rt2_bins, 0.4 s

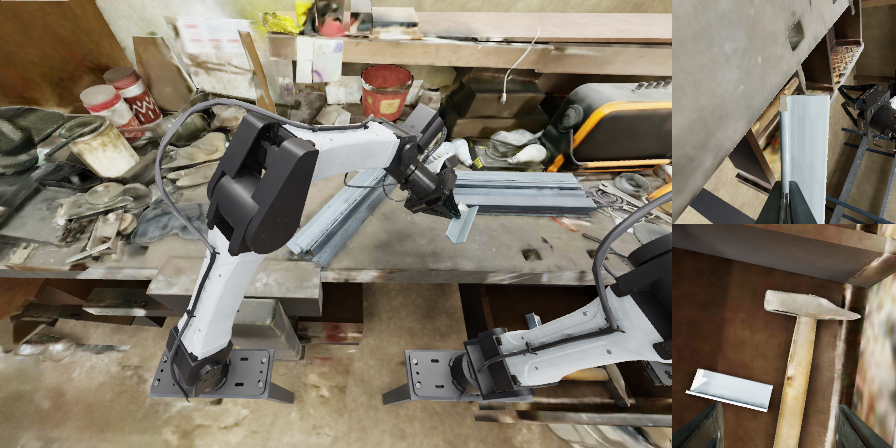R 40 -565 11, 8 -41 -91, -99 -12 -4, 54. L 280 -237 123, -28 -77 -58, -29 -51 81, 3. Camera -62 3 561, 58 1 -81, 1 -100 0

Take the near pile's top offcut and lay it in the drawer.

0 156 198 163 146 104 193 88 128 128 128 128 128 128 255
